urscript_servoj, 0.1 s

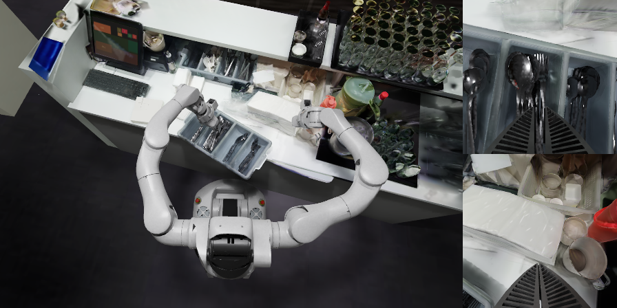R joints 47 -67 -125 -96 134 -46 -38, 610 -348 215, 43 0 -90, -1 -100 -1, 0. L joints -27 23 114 -53 -120 68 -2, 593 83 132, 5 -28 -96, -42 -88 23, 13. Camera -49 8 1393, 37 -1 -93, 2 -100 1
servoj([0.8243, -1.1688, -2.1769, -1.6838, 2.3413, -0.8075, -0.6630]) # right
rq_move(255) # right
servoj([-0.4759, 0.3940, 1.9921, -0.9336, -2.0882, 1.1792, -0.0431]) # left
rq_move(228) # left

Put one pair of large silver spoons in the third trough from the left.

servoj([0.8230, -1.1705, -2.1789, -1.6871, 2.3406, -0.8076, -0.6644]) # right
servoj([-0.4866, 0.3767, 2.0409, -0.8815, -2.0577, 1.1590, -0.1362]) # left
rq_move(226) # left
